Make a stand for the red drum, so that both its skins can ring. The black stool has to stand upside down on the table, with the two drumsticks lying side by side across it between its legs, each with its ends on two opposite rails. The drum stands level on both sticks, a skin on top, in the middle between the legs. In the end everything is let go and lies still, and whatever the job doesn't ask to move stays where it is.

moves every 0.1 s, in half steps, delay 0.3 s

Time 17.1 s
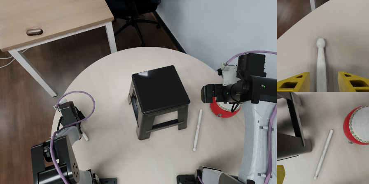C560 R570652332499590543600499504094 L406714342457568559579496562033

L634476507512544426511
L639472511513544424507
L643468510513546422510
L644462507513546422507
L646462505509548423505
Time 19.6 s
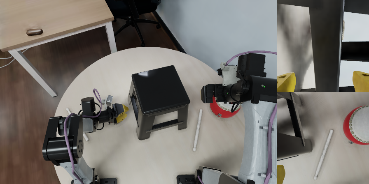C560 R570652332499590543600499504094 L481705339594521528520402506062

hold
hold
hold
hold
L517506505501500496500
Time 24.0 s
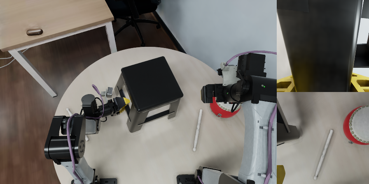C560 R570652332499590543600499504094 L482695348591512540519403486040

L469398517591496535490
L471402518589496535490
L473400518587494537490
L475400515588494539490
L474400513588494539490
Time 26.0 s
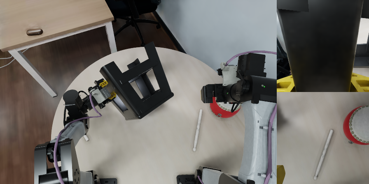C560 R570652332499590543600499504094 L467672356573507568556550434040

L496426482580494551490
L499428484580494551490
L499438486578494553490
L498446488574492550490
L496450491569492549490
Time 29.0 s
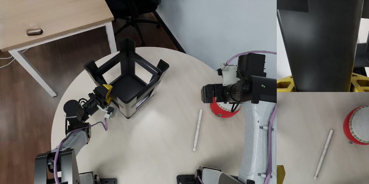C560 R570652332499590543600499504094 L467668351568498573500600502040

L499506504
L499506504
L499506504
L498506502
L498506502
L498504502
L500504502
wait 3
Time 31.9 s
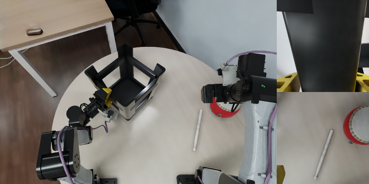C560 R570652332499590543600499504094 L465677352568494573502600507049

L502536491483502497500
L500536492485502499536
L498538490487502498536
L496534491487502498519
L494530493487500498500
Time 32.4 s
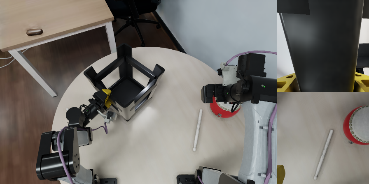C560 R570652332499590543600499504094 L464678351567494574502600507056

L497524496489500498500
L500522498489500498500
L500522498489500498500
L498524498487500498500
L498524498487500498500
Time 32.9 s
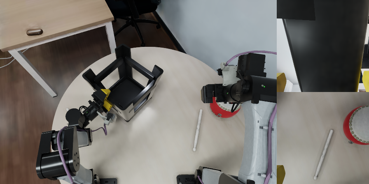C560 R570652332499590543600499504094 L464679350568494573501600507083

L498522498487500497500
L500520500489500498500
L500514500491500498500
L500510500
L500506500
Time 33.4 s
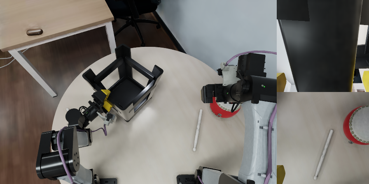C560 R570652332499590543600499504094 L464680349568496573502600504083

hold
hold
hold
hold
hold
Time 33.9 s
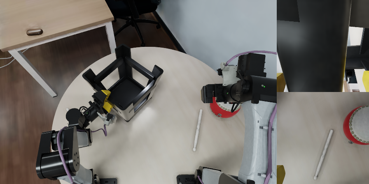C560 R570652332499590543600499504094 L464682349568498573502600501083

R500544502500508500482 L482498481
R501588504500516500482 L463500461
R503628505502524500470 L448498445500498500500
R504630518510528498478 L448484437504500499500
R508624527520532496476 L455478448501496494500
R511620534524534495487 L457482460493492487500
R514618538527534494494 L461490481483482477491
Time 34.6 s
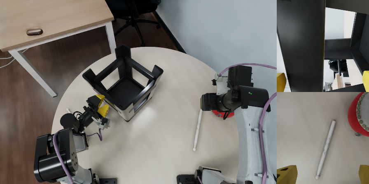C560 R569670329500593537600501497061 L456685344565500576504600496083

R519614543529534494500 L459496498475472468491
R524596550531530494500 L455506509467462460489
R528578556531528494500 L444512517462452453494
R526546558529520494500 L437518521459446449491
R524526550525516495500 L433520524459444447493
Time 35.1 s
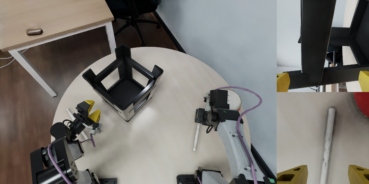C560 R570701328508592537598499480043 L447684338556501583515598489074

R519502541522510496500 L433526522459442447490
R514496528515508495500 L435528519458442445493
R511496516509506496500 L435528519461442447491
R510502508504506497500 L435526519465442446494
R509504502 L435520521467440448490
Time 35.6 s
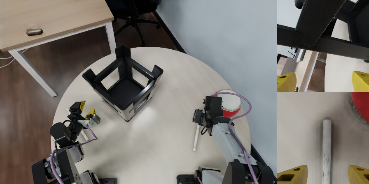C560 R572710334513588546596500472043 L436689341529511595548584476059

R508504500 L435516519469440449493
R506502501 L436512517470438451495
R504502499 L437512513472438453500
L440514508472436453500
L444514503472436455500
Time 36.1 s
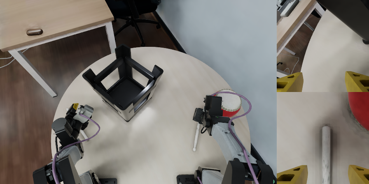C560 R573710335515586548596500471043 L425697344502531595580557479045

L447512503472434455500
L449514500472434455500
L454520495470434455500
L455526491468432455500
L463526487469432459500
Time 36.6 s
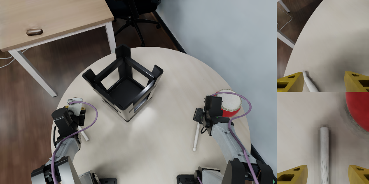C560 R573710335516586548595499469043 L415702345481553583596529504044

L464524485472434461500
L470520484475438466500
L474516483478442470500
L479508486481452477500
L483502489484458483500
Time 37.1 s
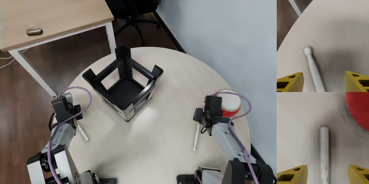C560 R573710335516586548595499469043 L408708343470575559592507537044

L488496492489470488500
L489494496494478493500
L492490500498486498500
L493486506500492502500
L490482510503494504500
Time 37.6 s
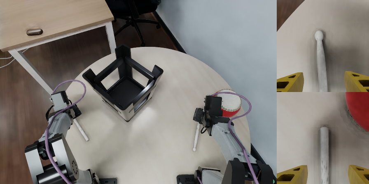C560 R573710335516586548595499469043 L406712340469586541581500559044

L491478514503496505500
L491478514503496505500
L492480512503498505500
L495490505
hold
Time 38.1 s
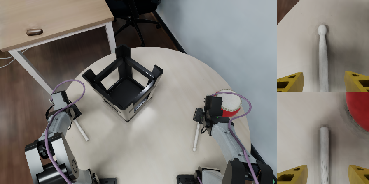C560 R573710335516586548595499469043 L406713339469587538578500563044

hold
hold
hold
R500524498 L500520502502502502500
R499546494 L501542504
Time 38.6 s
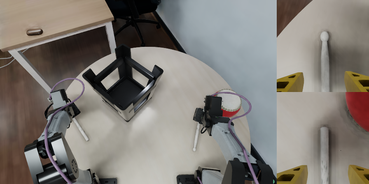C560 R573710335516586548595499469043 L404711340467586538577501564044

R499560494500502500493 L500558502504502501491
R498556502504502499493 L504570497502502502491
R500536518510502500494 L504558499502502502495
R501522524514502499500 L501542506507502503500
R503506526514502497500 L500524508507502503500
R502500522512500498500 L501518504505502503500
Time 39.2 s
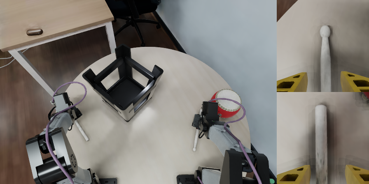C560 R573722331515589543595498469037 L405719340467587538577501564036

R501500514508500498500 L502514502
R502500508 L504514497
R499500504 L505514493
R499500504 L504516491
L504516491
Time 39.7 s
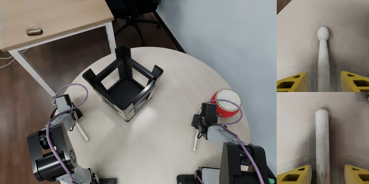C560 R573724334516587547595500469035 L404722341466585540577500564035

L505512493
L502506498
hold
hold
hold
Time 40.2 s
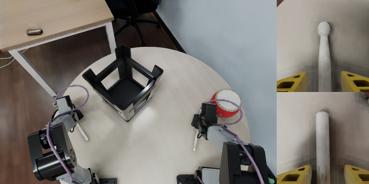C560 R573724334516586548595500468035 L405723340467585540577500564035

hold
hold
R500500498498500500473 L502502498500502498473
R500500498498500500473 L502502498500502498473
R500500498498500500487 L502502498500500498487
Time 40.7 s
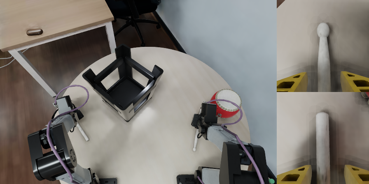C560 R573724334516586548595500468035 L404723341466585541577500564035

R498500498498500500495
hold
hold
R496476501 L503482504500502498490
R493452504500500502490 L503464505
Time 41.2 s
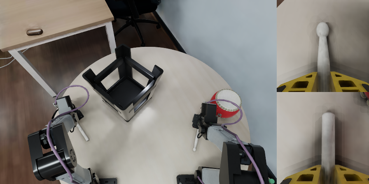C560 R574724334517586548595499468013 L405723341466585540578501563013

R481422516503500504490 L502444510502506500504
R470396533507500507490 L501426516502506502500
R455382548508498511490 L497406527507510503490
R444380548507500513490 L497398535507512503490
R438380545505502515490 L499394537507514503504
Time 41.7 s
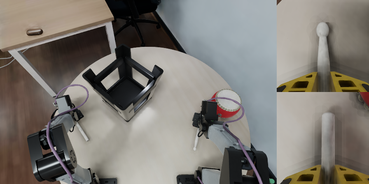C560 R572718335516587547595500468013 L405722340468586539578501562013

R433378544506504517490 L503394534507518503500
R433378544504506518490 L505392534505520503490
R431384543504506518490 L507388535505522503490
R431388541503508516490 L508384539507522505504
R430388539503508516490 L510382539507524505500
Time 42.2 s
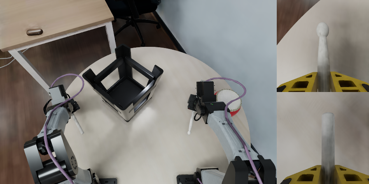C560 R560693348508583555595510471013 L404706347470584545583499556013

R428386539505512515490 L515386536507526503490
R428386539507514515490 L519388535505526503490
R422394538509516514490 L525394534505528503504
R419400541509518514490 L529404533501528504500
R406420541509522516490 L537412531500530502490
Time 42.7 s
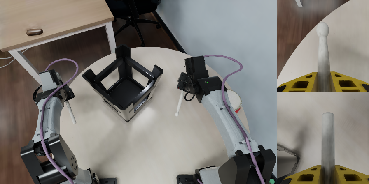C560 R544669359500581559593522470012 L404686356474581553589499545013

R399434543508524517490 L541414530498530502490
R391464538505528515490 L550416527498532502504
R388482539505532515490 L558418523498534502500
R391516526501536514490 L567428519498534502490
R396536519499540515490 L572436514496534503490
